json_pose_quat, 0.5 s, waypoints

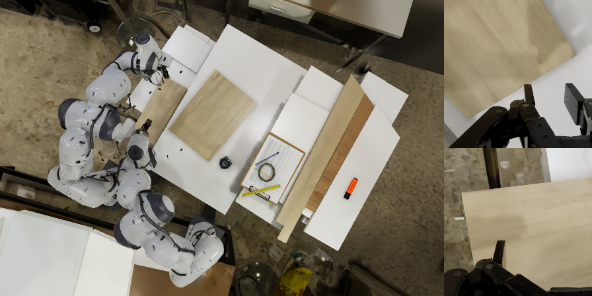R 346 322 30, 31 43 -85, 95 -14 28, 88. L 687 384 7, -3 -11 -99, 53 84 -11, 35. Camera 412 -169 1309, 5 3 -100, 52 -85 0
{"right": {"position": [0.346, 0.322, 0.030], "rotation": [0.054, -0.704, -0.655, -0.269], "gripper": 0.088}, "left": {"position": [0.687, 0.384, 0.007], "rotation": [0.001, -0.275, -0.960, 0.055], "gripper": 0.035}}

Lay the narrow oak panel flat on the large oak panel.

{"right": {"position": [0.346, 0.322, 0.031], "rotation": [0.055, -0.704, -0.655, -0.269]}, "left": {"position": [0.676, 0.370, 0.023], "rotation": [0.031, -0.446, -0.891, 0.082], "gripper": 0.088}}
